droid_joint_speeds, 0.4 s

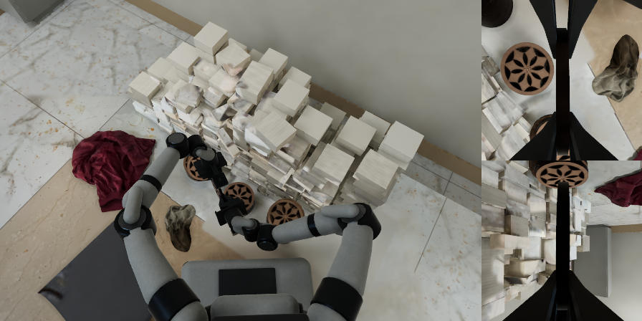R joints -74 25 -112 -112 -100 26 -55, 390 84 293, 80 37 -47, -42 91 1, 9. L joints -70 30 -69 -63 0 -44 -85, 452 112 313, -30 -11 -95, -41 91 3, 9. Camera 44 42 1382, 41 -2 -91, -2 -100 1

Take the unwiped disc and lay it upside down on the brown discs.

[0.00, 0.00, 0.00, 0.00, -0.01, 0.00, 0.00, 0.46, 0.01, 0.00, 0.01, 0.01, 0.00, -0.01, 0.00, 1.00]
